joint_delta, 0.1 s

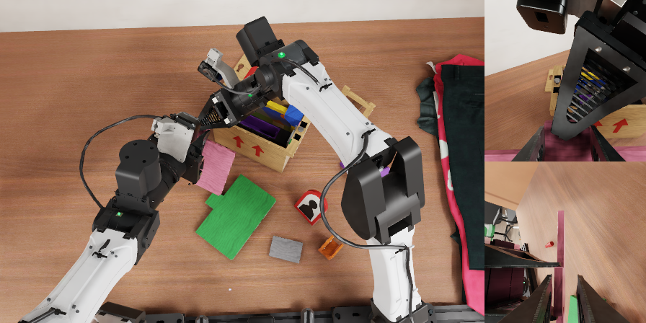R joints 27 128 115 -59 -54 -7, 374 95 192, -19 81 -56, 59 -36 -73, 20. L joints -17 71 30 19 12 4, 356 105 194, 81 -46 -35, -49 -87 2, 36. Camera 24 31 896, 36 -1 -93, -4 -100 0

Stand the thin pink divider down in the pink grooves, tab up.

R503497499507502512499 L500500500500500500464
